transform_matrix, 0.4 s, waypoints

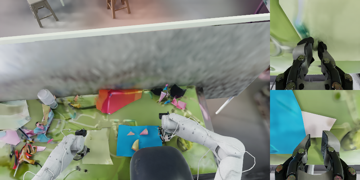R 409 -172 36, -1 0 -100, -8 -100 0, 23. L 359 374 17, 0 0 -100, -9 -100 0, 8. Camera 76 40 1271, 50 -3 -87, -10 -99 -2
right matrix: 0.996 -0.083 -0.008 0.409 -0.083 -0.997 0.004 -0.172 -0.008 -0.003 -1.000 0.036; gripper: 0.023
left matrix: 0.996 -0.087 -0.001 0.359 -0.087 -0.996 -0.001 0.374 -0.001 0.001 -1.000 0.017; gripper: 0.008

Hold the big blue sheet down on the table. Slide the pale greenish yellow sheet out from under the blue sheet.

right matrix: 0.980 -0.200 0.003 0.408 -0.200 -0.980 -0.001 -0.204 0.003 0.000 -1.000 0.031; gripper: 0.032
left matrix: 0.996 -0.086 -0.001 0.359 -0.086 -0.996 -0.003 0.377 -0.001 0.003 -1.000 0.017; gripper: 0.000
